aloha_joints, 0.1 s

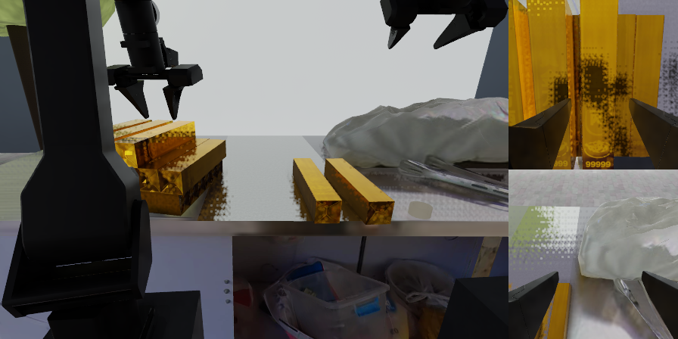R joints -1 70 75 -45 1 1, 352 -229 290, 77 -2 -64, -2 -100 0, 86. L joints 8 103 94 -70 5 24, 374 264 161, 20 -6 -98, -28 -96 0, 58. Camera -177 107 231, 94 -6 -33, -6 -100 0
[0.144, 1.796, 1.648, -1.230, 0.085, 0.416, 0.68, -0.012, 1.218, 1.303, -0.777, 0.009, 0.011, 1.00]

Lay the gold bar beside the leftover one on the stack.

[0.144, 1.804, 1.715, -1.289, 0.085, 0.416, 0.67, -0.012, 1.218, 1.303, -0.777, 0.009, 0.011, 1.00]
